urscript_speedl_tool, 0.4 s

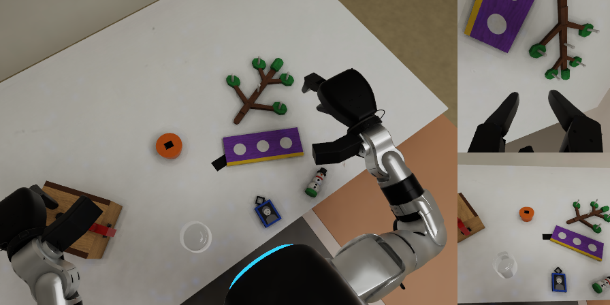R 192 641 351, -11 88 47, -61 -43 67, 42, tips -4 74 146, 0 131 144, -47 55 75. L -361 640 83, 0 100 0, -48 0 88, 29, tips 12 84 134, 13 131 133, 55 59 66. Camera 765, -1 95 32, 100 1 0

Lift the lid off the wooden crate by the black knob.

speedl(in_tool([0.000, 0.000, 0.000, 0.00, 0.00, 0.00]), a=5) # right
rq_move(151) # right
set_thumb([0.000, 0.000, 0.000]) # right
set_index([0.000, 0.000, 0.000]) # right
set_middle([0.000, 0.000, 0.000]) # right
speedl(in_tool([0.000, -0.001, 0.001, 0.01, 0.00, 0.00]), a=5) # left
rq_move(183) # left
set_thumb([0.000, 0.000, 0.000]) # left
set_index([0.000, 0.000, 0.000]) # left
set_middle([0.000, 0.000, 0.000]) # left
